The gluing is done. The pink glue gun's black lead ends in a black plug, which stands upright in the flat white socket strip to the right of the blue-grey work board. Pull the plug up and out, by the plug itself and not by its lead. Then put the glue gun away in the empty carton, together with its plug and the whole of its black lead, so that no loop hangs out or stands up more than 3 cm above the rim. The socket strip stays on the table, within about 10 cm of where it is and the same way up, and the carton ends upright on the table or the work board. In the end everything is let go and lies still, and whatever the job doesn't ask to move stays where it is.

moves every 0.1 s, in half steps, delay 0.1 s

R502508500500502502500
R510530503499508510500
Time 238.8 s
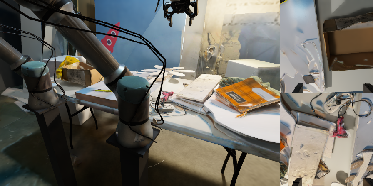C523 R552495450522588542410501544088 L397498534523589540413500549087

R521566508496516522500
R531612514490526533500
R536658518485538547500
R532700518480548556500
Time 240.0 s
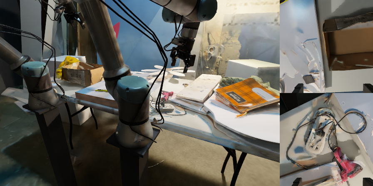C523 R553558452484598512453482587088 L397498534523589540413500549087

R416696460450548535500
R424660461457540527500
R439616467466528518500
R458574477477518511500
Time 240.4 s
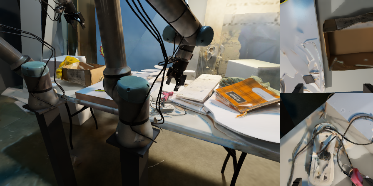C523 R544580447471596497473495596088 L397498534523589540413500549087

R475542487487510507500
R487522492494506503500
R494510497
R498506498
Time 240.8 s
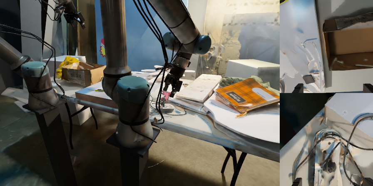C523 R541585446468595493477500597088 L397498534523589540413500549087

hold
hold
hold
hold
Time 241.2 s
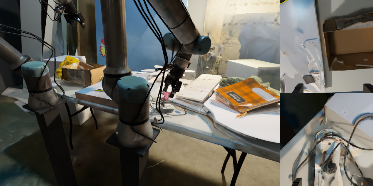C523 R541586445468595493478500597088 L398498534523589540413501549087

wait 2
L504500500
L512502503498498498500
L525506507499496494500
L545512511495492489500
L567518516494488485500
L589526518492484483500
L608532520488482479500
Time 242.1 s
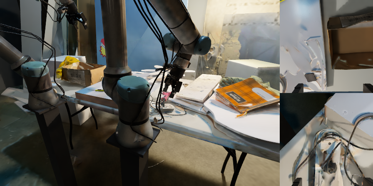C523 R541586445468595493477500597088 L403499535525589539411505545087

L627538518487478474500
L643544516483476472500
L660552512480472468500
L672558505476470465500
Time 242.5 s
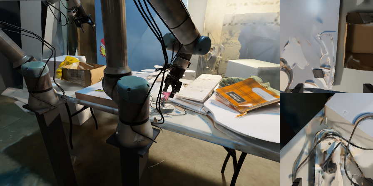C523 R541586445468595493477500597088 L418503537531588537408517536087

L686566497474468465500
L695574488470468462500
L702580474466466462500
L707588463462464462500
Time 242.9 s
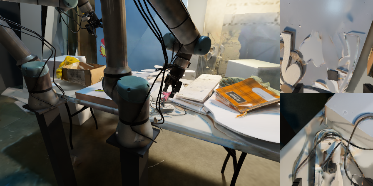C523 R541586445468595493477500597088 L444513537541586531409537519087

L709594447458464461500
L709600433454462463500
L706606419450462464500
L702612404447462466500
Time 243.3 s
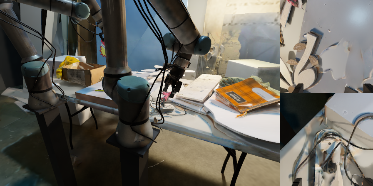C523 R541586445468595493477500597088 L466522531550584524414551500087

L694616389443464467500
L683618376441464469500
L672620362439464473500
L659622353436466477500
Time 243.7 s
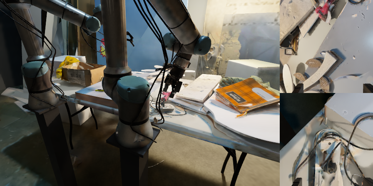C523 R541586445468595493477500597088 L491538516559580511425559471087

L644622343436466479500
L629622335434468482500
L614620332435470487500
L598616330435472489500
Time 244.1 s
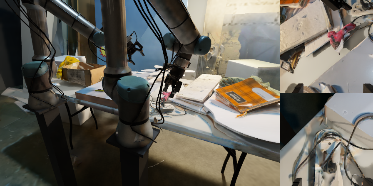C523 R541586445468595493477500597088 L508552497565576499436554446087

L582614328434474493500
L567608330436476495500
L553604335438476499500
L538598341441478501500
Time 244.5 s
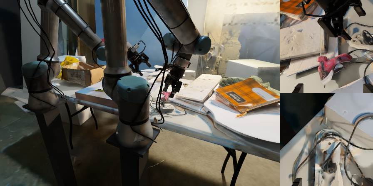C523 R541586445468595493477500597088 L516564480568573487443541429087

L527590348443480504500
L518584357447482504500
L509576368451484507500
L503568380455486507500
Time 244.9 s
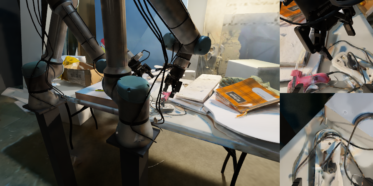C523 R541586445468595493477500597088 L520574462568569477449522417087

L498560393461488508500
L494552407467490506500
L493544423471492507500
L493534439477494505500
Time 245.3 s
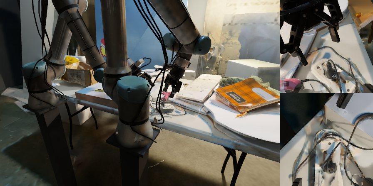C523 R541586445468595493477500597088 L520581450568567469453507412087

L495524457483496504500
L495516471490498503500
L498510484494500501500
L499506490
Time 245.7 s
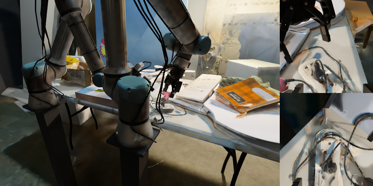C523 R541586445468595493477500597088 L519584445567566466454501411087

L499504494
L498504496
L500502498
hold
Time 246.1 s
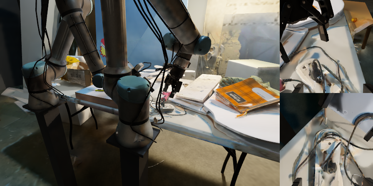C523 R541586445468595493477500597088 L519584444567565465454500411087

hold
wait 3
R496510500500498500460 L502502500500500500460
R494518499500498500460 L506506499500500500460
R492528499500498500460 L508510497500500500460
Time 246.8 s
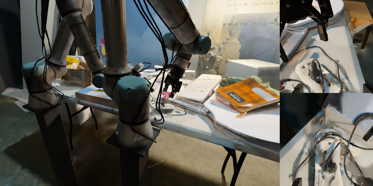C523 R541586446468595493477500597088 L519584444567565465454500411087

R488534499 L511512495
R488538499500500500471 L511514495500500500460
R486540496500500500486 L511514495500500500460
R486540496 L511514495500500500460
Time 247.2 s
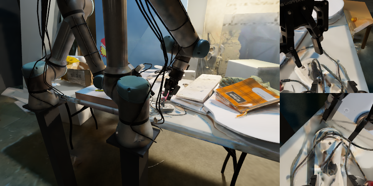C523 R539591445469595493477500597048 L520586444567566465454500411041

R486540496 L511514495500500500460
R484540496 L513514493500500500465
R484540496 L513514493500500500480
R484540496 L513514493500500500492
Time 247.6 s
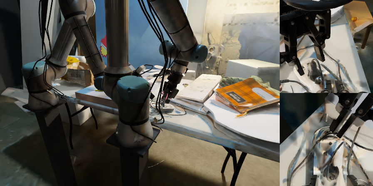C523 R538595445469595493477500597047 L521587443567566465454500411007

R484540496 L513514493500498500493
R488530497500500500460 L513516493
R492520499500500500460 L513518493
R494512499500500500460 L515522494
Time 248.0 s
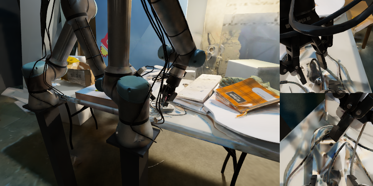C523 R536599445469595493477500597047 L523589442567566465454500411000

R496506500 L515524492
R498504500500500502465 L517526492
R498504500498500502471 L517528490
R498504500498500502471 L519530490
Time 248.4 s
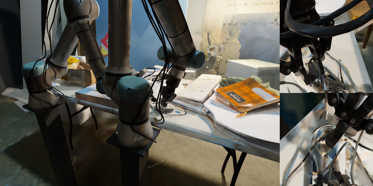C523 R536600445469595493477500597029 L525592442567566466455500411000

R498502500498500502471 L519530490
L519530490
L519530490
R496492498 L515522494
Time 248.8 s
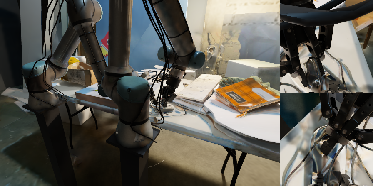C523 R536600445468595492477500597029 L527596440567566466455500411000

R494484497 L509516495
R492476497 L506508497
R492468499 L502504498
R494466499
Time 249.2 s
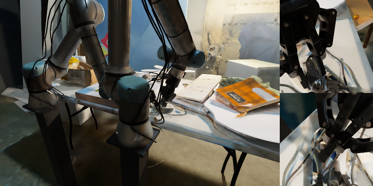C523 R535598444468594492477501597029 L528597440567565466455500411000

R494464499
R494462499
R492462499
R499464494506500503490
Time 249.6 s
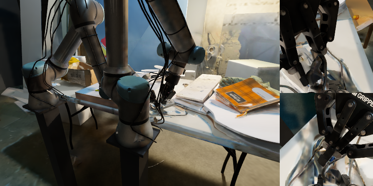C523 R534594444468594492477500597028 L528597440567565465454500411000

R505466489511502507490
R512468485515502510490 L494496503
R516470482517504512490 L489484507
R516472480519504514490 L483474508
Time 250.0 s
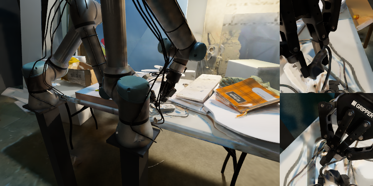C523 R535590443465594496477496597028 L528598440567566466455500411000

R517472478519504514490 L481464510
R519472478518504516490 L481460512
R519472478518502516490 L478458514
R521472478520502516490 L481458512
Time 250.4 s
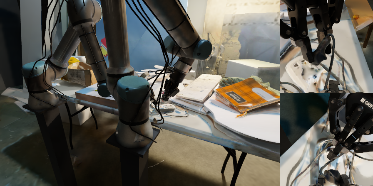C523 R537587440458591505480486597028 L525594441567566466455500411000

R520472480521502514490 L481458512
R520472480521504514490 L483456510
R520472480521504514490 L485454510
R520472480519504514490 L487454509
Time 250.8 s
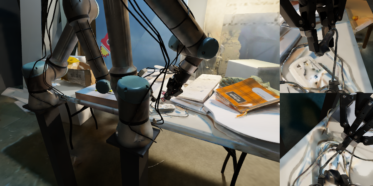C523 R539584438454588512482478596028 L523590442567566466455500411000

R521470478519504514490 L489454507
R523470478519504514490 L489452507
R523470478521504514490 L489452507
R518478484515502512490 L491462505
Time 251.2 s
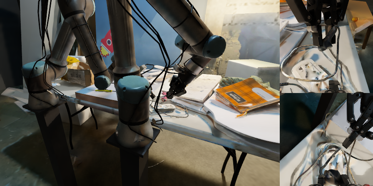C523 R542580435448583520485468594028 L522584443567566466455500411000

R511484489511502507490 L495472506
R507490495506502505490 L498482504
R504494496 L498490502
R502496498 L500492502
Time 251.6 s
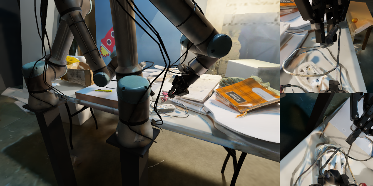C523 R543579434446581523487465593028 L521582443567566466455500411000

L500494502
L500496502
hold
hold
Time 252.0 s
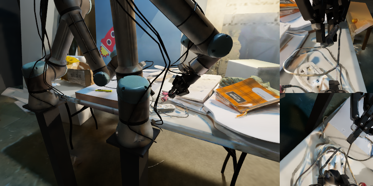C523 R543579434446581523487465593028 L521581443567566466455500411000

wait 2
R500492500 L505500509508514501500
R500484500 L510500519514526504500
R500476500 L517502528520538504500
R500470500 L520500534524546505500
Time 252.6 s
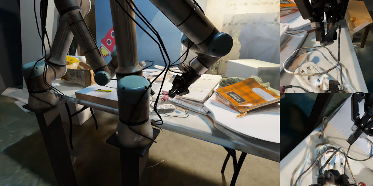C523 R543577434446581523487465593028 L522582445563568463447503415000

R500466500 L522500539526550505500
R500464500 L522500541527552507500
R500464500 L522500541527552507500
R500464500 L521500543527554507500
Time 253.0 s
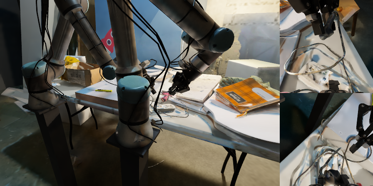C523 R543574434446581523487465593028 L524582449554573459432510427000

R500464500 L522500541527554507540
R500464500 L522500541527554507540
R500464500 L524500541527554507540
R500464500 L524500541527554507540
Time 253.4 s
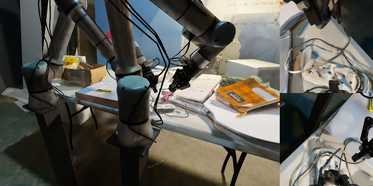C523 R543569434446581523487465593028 L527582454543580457417515446014

R500464500 L526502541527554507537
R500464500 L526504539527554507522
R500464500 L526506539527554507512
R500464500 L528506539527554507512
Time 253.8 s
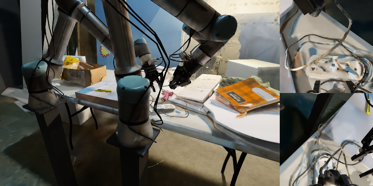C523 R543565434446581523487465593028 L530582459531586459407518467050

R500464500 L528506537527554507500
R500466500 L530506538527552507500
R498474500 L523506529521540506500
R498476500 L523506527521538506500
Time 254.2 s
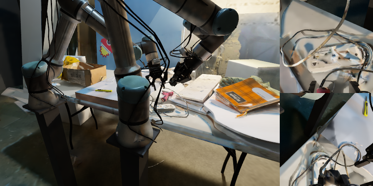C523 R544561434446581523487465593028 L534582464520591463402518490052

R498476500 L522506523519536506500
R500478500 L520506520517534506500
R500478500 L520506518518534504500
R500480500 L520504516516532504500
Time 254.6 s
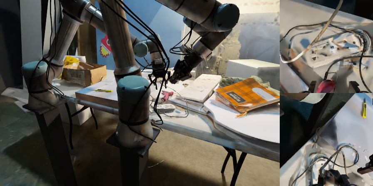C523 R543558434446581523487465593028 L536583467513594468401516506052

R500480500 L520504516516530504500
R500482500 L519504514514528504500
R500484500 L517504512514524504500
R500484500 L515506512512522503500
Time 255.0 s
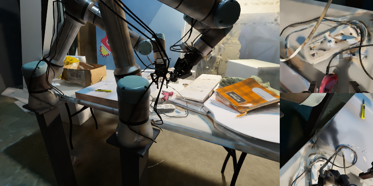C523 R543556434446581523487465593028 L538583469509596472403514519052

R500486500 L513506510512520503500
R500488502 L513506510510520503500
R500488500 L511506507510518503500
R500490502 L511504507508516503500
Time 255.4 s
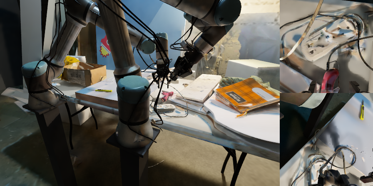C523 R544554434446581523487465593028 L540583470506597476404512527052

R500492500 L509504505508514503500
R500492500 L509504505506512503500
R498494500 L508504505506510503500
R498494500 L508504503506510503500
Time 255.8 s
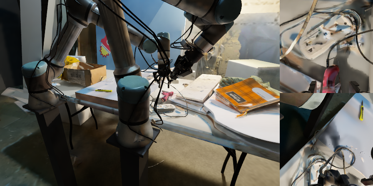C523 R544553434446581523487465593028 L541583472503598479406510533052

R500494500 L508504503506510503500
R500494500 L506504503506510503500
R500494500 L506506503506510503500
R500494500 L506506503506510503500
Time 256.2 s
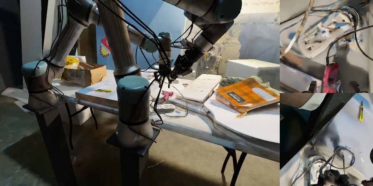C523 R543552434446581523487465593028 L542583472502598481407509536052

R500494500 L508506503506510503500
R500494500 L508504503506510503500
R500494500 L508504503504510502500
R500494500 L508504503504510500500
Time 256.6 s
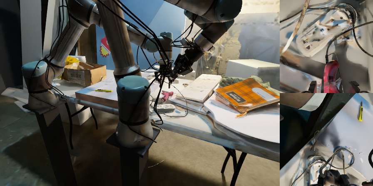C523 R544552434446581523487465593028 L542583473501599483409508540052

R500494500 L506504503504508500500
R500496500 L504504500504506500500
L502504500
L502504498
